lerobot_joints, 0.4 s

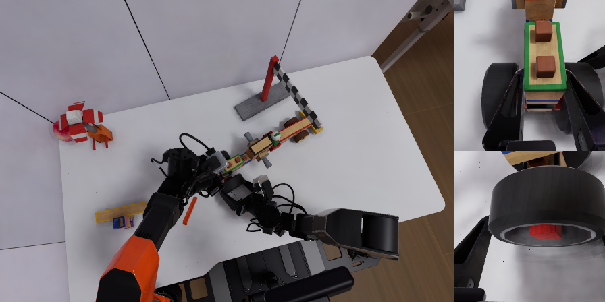R joints 63 119 -36 -61 -27 44, 276 43 44, 77 52 -37, 28 -79 -54, 88. L joints -30 104 -65 5 -31 32, 326 51 118, 24 -74 -63, -95 -30 -1, 31. Camera 177 86 823, 27 -7 -96, -26 -97 0
{"right_j1.pos": 62.9, "right_j2.pos": 119.2, "right_j3.pos": -36.4, "right_j4.pos": -61.5, "right_j5.pos": -27.4, "right_j6.pos": 44.4, "right_grip.pos": 94, "left_j1.pos": -29.8, "left_j2.pos": 103.6, "left_j3.pos": -64.6, "left_j4.pos": 5.1, "left_j5.pos": -31.3, "left_j6.pos": 31.8, "left_grip.pos": 34}

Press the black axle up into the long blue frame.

{"right_j1.pos": 62.9, "right_j2.pos": 118.9, "right_j3.pos": -37.1, "right_j4.pos": -59.1, "right_j5.pos": -27.3, "right_j6.pos": 44.4, "right_grip.pos": 76, "left_j1.pos": -29.4, "left_j2.pos": 103.3, "left_j3.pos": -62.1, "left_j4.pos": 2.3, "left_j5.pos": -31.8, "left_j6.pos": 32.0, "left_grip.pos": 0}
